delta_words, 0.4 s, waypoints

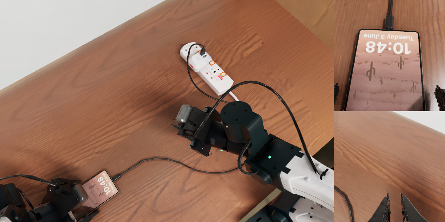R 31 621 225, -77 47 43, 36 -23 90, 13. L -217 760 65, 59 69 43, 59 -1 -81, 99. Camera 781, 0 92 39, 100 0 0

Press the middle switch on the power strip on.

R right 41 up 21 away 54 tipnear 8 cw 12 tipleft 3 close 1 L left 5 down 2 near 2 tipnear 2 tipleft 1 open 1
